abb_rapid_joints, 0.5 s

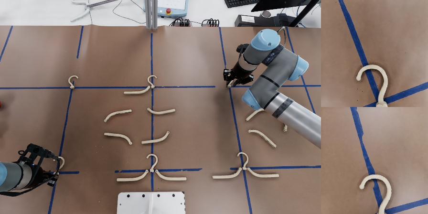R joints 53 -64 78 -74 123 63, 595 -404 36, 0 0 -100, -28 -96 0, 31. L joints -12 -75 -122 -119 -98 -61, 197 394 38, 0 0 -100, -37 -93 0, 31. Camera 190 -22 798, 36 -3 -93, -3 -100 2
T_ROB_R: MoveAbsJ [53.1,-64.0,78.4,-73.7,123.0,62.7], vmax, fine, tool0;
T_ROB_R: g_MoveTo 31.2;
T_ROB_L: MoveAbsJ [-12.1,-75.3,-121.6,-118.7,-98.2,-60.7], vmax, fine, tool0;
T_ROB_L: g_MoveTo 30.7;

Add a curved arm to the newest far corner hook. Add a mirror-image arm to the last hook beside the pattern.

T_ROB_R: MoveAbsJ [54.3,-79.0,102.7,-83.7,123.6,55.9], vmax, fine, tool0;
T_ROB_R: g_MoveTo 31.0;
T_ROB_L: MoveAbsJ [-21.1,-89.9,-128.7,-95.6,-104.5,-46.9], vmax, fine, tool0;
T_ROB_L: g_MoveTo 30.2;
